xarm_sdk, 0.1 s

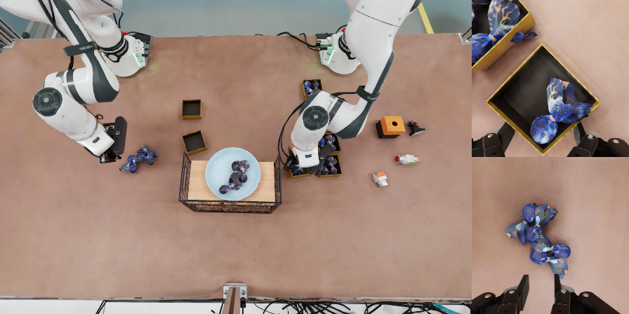R 501 -431 116, 0 0 -100, 100 7 0, 33. L 504 244 16, 2 3 -100, 80 -60 0, 74. Camera 825 29 934, -35 -2 -94, 0 100 -2
right.set_servo_cartesian([501.0, -430.8, 116.1, -179.7, 0.1, 94.1])
right.set_gripper_position(318)
left.set_servo_cartesian([503.6, 244.4, 16.0, 180.0, -1.8, 52.9])
left.set_gripper_position(702)

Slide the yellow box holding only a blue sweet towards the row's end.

right.set_servo_cartesian([500.9, -431.0, 116.1, -179.8, 0.1, 94.1])
right.set_gripper_position(314)
left.set_servo_cartesian([536.5, 246.7, 12.1, 179.9, -0.1, 54.9])
left.set_gripper_position(697)
